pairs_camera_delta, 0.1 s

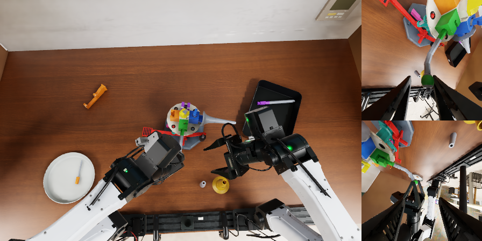R 89 113 675, -75 27 61, 30 95 -4, 64. L -18 125 729, 38 1 93, 76 -57 -31, 41. Camera 903, 0 -37 -93

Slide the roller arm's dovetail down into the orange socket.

R: position x=+0 y=+0 z=+0 grip=+1 | L: position x=-5 y=-2 z=-20 rotation rx=+0.7 ry=+0.7 rz=+0.3 grip=+1
